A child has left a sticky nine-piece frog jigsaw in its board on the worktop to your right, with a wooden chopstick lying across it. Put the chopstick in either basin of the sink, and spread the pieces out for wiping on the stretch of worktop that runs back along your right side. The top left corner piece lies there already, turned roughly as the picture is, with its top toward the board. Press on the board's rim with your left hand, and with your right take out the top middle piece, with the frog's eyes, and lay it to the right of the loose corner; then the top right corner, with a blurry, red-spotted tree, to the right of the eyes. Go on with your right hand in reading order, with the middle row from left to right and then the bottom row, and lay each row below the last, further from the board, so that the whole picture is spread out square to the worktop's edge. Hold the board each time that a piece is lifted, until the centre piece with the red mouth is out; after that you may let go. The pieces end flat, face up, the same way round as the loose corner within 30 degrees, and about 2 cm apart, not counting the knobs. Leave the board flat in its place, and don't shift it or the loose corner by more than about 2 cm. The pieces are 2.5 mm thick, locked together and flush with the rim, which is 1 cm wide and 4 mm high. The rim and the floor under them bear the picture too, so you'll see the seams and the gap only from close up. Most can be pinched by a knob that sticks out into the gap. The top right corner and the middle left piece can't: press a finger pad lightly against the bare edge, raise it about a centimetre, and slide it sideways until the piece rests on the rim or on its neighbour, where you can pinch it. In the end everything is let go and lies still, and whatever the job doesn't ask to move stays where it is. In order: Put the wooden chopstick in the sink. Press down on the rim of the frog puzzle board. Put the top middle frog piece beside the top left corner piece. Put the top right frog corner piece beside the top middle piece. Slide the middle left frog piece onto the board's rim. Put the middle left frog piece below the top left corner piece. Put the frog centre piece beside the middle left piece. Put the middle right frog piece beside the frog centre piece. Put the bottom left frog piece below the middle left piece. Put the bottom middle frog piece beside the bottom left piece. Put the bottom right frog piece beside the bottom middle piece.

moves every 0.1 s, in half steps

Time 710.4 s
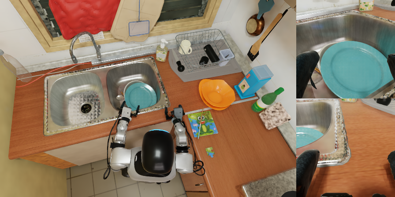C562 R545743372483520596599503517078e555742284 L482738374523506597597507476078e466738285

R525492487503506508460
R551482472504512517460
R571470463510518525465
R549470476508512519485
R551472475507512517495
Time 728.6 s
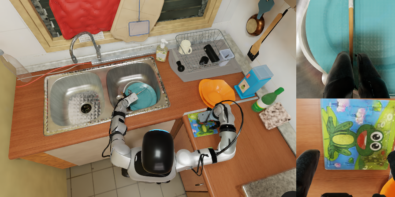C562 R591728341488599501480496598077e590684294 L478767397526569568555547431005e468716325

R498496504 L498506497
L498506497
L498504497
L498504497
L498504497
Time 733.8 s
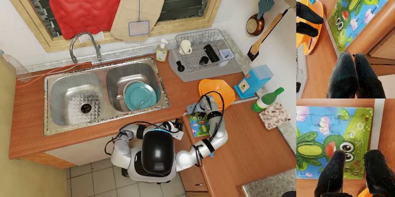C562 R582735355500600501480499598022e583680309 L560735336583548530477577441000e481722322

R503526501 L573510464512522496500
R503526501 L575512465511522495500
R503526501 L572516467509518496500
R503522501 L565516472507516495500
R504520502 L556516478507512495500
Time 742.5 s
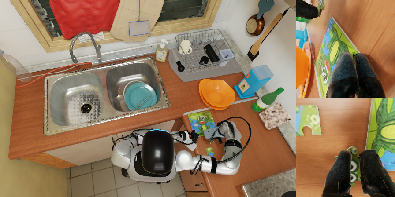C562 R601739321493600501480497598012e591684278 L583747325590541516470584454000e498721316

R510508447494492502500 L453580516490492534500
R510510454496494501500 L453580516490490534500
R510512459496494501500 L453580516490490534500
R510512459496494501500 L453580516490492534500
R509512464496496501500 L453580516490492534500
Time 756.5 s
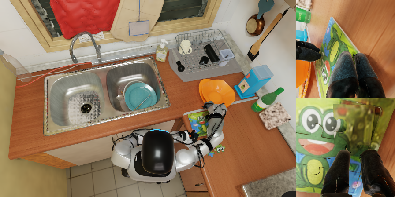C562 R602748349500600505593498536013e583690312 L583747325590541516470584454000e498721316

R500500500500500500492 L453580516490492534500
R501500502500500500493 L453580516490492534500
R501500502500500500495 L453580516490490534500
R501500502502500499495 L453580516490490534500
R501494502501498497504 L453580516490492534500
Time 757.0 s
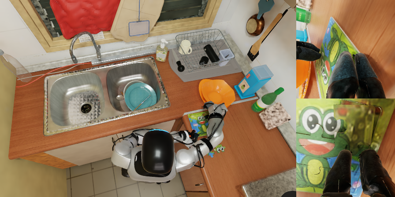C562 R602747349500600505593498536012e582690312 L583747325590541516470584454000e498721316

R500488500 L453580516490492534500
R500474500 L453580516490492534500
R501460502 L453580516490490534500
R506470498 L453580516490490534500
R508486494 L453580516490492534500
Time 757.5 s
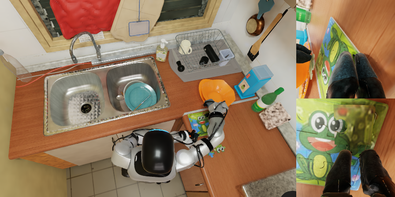C562 R601742350500600506593498537012e582687311 L583747325590541516470584454000e498721316

R505498494 L453580516490492534500
R505498497 L453580516490492534500
R506496498 L453580516490490534500
R506496498 L453580516490490534500
R506496498 L453580516490492534500
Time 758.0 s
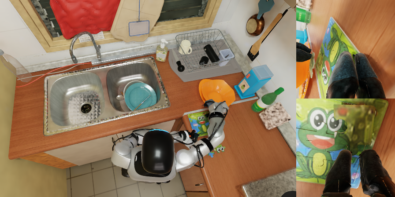C562 R602742349500600505593498537012e583687311 L583747325590541516470584454000e498721316

L453580516490492534500
L453580516490490534500
L453580516490490534500
L453580516490492534500
R515502475501502502500 L453580516490492534500
R531502449501504502500 L453580516490492534500
R536502433504504502500 L453580516490490534500
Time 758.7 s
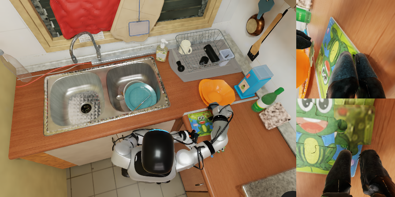C562 R607741343502600506594496533012e586686305 L583747325590541516470584454000e498721316

R528506435 L453580516490490534500
R528508435502500503500 L453580516490490534500
R527508437 L453580516490492534500
R532508434502500503500 L453580516490492534500
R534506433502500503500 L453580516490490534500
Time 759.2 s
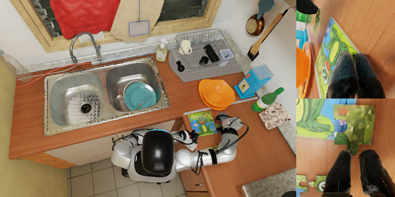C562 R615742328501600508595497530012e591684291 L583747325590541516470584454000e498721316

R534506433502502503500 L453580516490490534500
R534506433 L453580516490490534500
R536506433501500502500 L453580516490492534500
R536506436 L453580516490492534500
R525504456 L453580516490492534500
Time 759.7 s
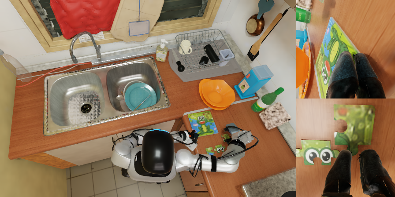C562 R623742313500600510596497528012e591684281 L583747325590541516470584454000e498721316

R521506464501500502500 L453580516490490534500
R519508467 L453580516490490534500
R519508465501504502500 L453580516490492534500
R514506471 L453580516490492534500
R512506475 L453580516490492534500
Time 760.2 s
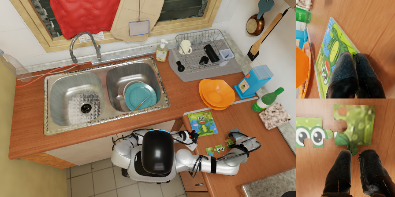C562 R627743307500599511596497528012e591684279 L583747325590541516470584454000e498721316

R509506482 L453580516490490534500
R505510487 L453580516490490534500
R505514489 L453580516490490534500
R503518491 L453580516490492534500
R504518492501504502500 L453580516490492534500
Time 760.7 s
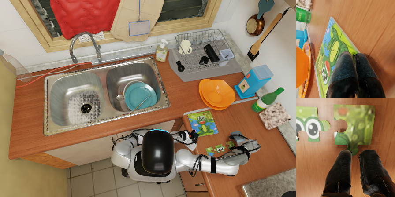C562 R629745304500599511596497528012e591684279 L583747325590541516470584454000e498721316

R503514493 L453580516490492534500
R502508496 L453580516490490534500
R501504497 L453580516490490534500
R501504497 L453580516490492534500
R501504497 L453580516490492534500
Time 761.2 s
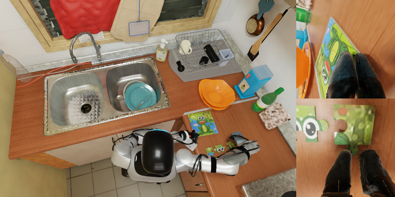C562 R629746304499599511596498527012e591684279 L583747325590541516470584454000e498721316

R501504497 L453580516490492534500
L453580516490490534500
L453580516490492534500
L453580516490490534500
L453580516490490534500
